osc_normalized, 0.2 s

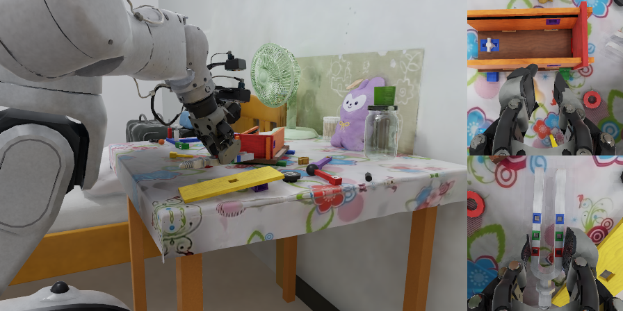R 279 -109 47, 44 16 -88, 36 -93 1, 39. L 373 54 110, 52 -48 -70, -68 -74 0, 18. Camera -22 -813 207, 41 89 -20, 91 -42 0

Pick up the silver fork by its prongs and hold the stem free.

[-0.080, 0.116, 0.004, -0.019, -0.012, 0.524, 0.54, 0.002, 0.005, -0.001, 0.000, 0.000, 0.000, 0.70]
